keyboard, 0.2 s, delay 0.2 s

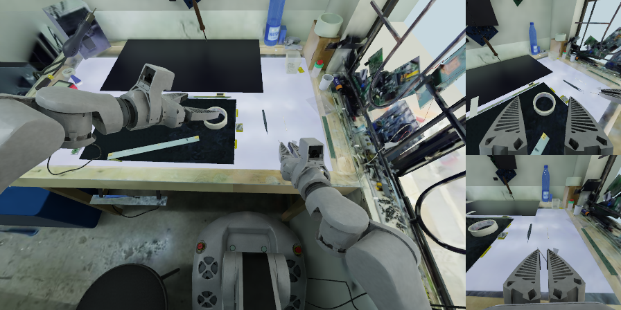R 177 528 332, -3 54 84, 100 0 4, 18. L -103 424 419, 49 59 65, 80 0 -60, 119. Camera 551, 0 87 49, 100 1 0

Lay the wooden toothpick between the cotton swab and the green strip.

R> f3 s1 z2
